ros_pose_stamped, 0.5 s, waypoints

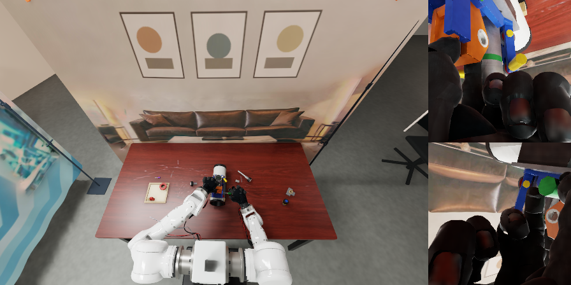R 426 -94 143, 40 62 -68, -83 -6 -55, 9, tips -44 -140 167, -19 -156 153, -30 -151 102, -14 -149 95, -2 -130 70. L 437 -12 196, 11 -54 -84, 99 -5 15, 12, tips -16 142 197, -6 155 185, -1 133 118, 2 131 100, 14 126 83. Camera -71 -30 1282, 63 4 -77, 4 -100 -2
right_pose: {position: {x: 0.4259, y: -0.0936, z: 0.1429}, orientation: {x: -0.728, y: 0.556, z: 0.031, w: 0.401}}
right_gripper: {position: 0.0087}
right_thumb: {thumb_x: -0.0444, thumb_y: -0.1401, thumb_z: 0.1672}
right_index: {index_x: -0.0192, index_y: -0.1559, index_z: 0.1529}
right_middle: {middle_x: -0.0302, middle_y: -0.1507, middle_z: 0.1018}
right_ring: {ring_x: -0.0138, ring_y: -0.1491, ring_z: 0.0951}
right_little: {little_x: -0.0025, little_y: -0.1301, little_z: 0.0698}
left_pose: {position: {x: 0.4371, y: -0.0120, z: 0.1955}, orientation: {x: 0.708, y: 0.645, z: -0.149, w: 0.245}}
left_gripper: {position: 0.0122}
left_thumb: {thumb_x: -0.0159, thumb_y: 0.1425, thumb_z: 0.1974}
left_index: {index_x: -0.0059, index_y: 0.1553, index_z: 0.1847}
left_middle: {middle_x: -0.0009, middle_y: 0.1331, middle_z: 0.1178}
left_ring: {ring_x: 0.0023, ring_y: 0.1313, ring_z: 0.0997}
left_little: {little_x: 0.0142, little_y: 0.1259, little_z: 0.0832}

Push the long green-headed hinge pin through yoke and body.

right_pose: {position: {x: 0.4262, y: -0.0806, z: 0.1432}, orientation: {x: -0.730, y: 0.553, z: 0.032, w: 0.401}}
right_gripper: {position: 0.0030}
right_thumb: {thumb_x: -0.0450, thumb_y: -0.1410, thumb_z: 0.1670}
right_little: {little_x: -0.0026, little_y: -0.1301, little_z: 0.0695}
left_pose: {position: {x: 0.4371, y: -0.0119, z: 0.1955}, orientation: {x: 0.709, y: 0.645, z: -0.149, w: 0.244}}
left_gripper: {position: 0.0073}
left_thumb: {thumb_x: -0.0161, thumb_y: 0.1424, thumb_z: 0.1975}
left_index: {index_x: -0.0061, index_y: 0.1557, index_z: 0.1850}
left_ring: {ring_x: 0.0022, ring_y: 0.1314, ring_z: 0.0996}
left_little: {little_x: 0.0143, little_y: 0.1258, little_z: 0.0834}
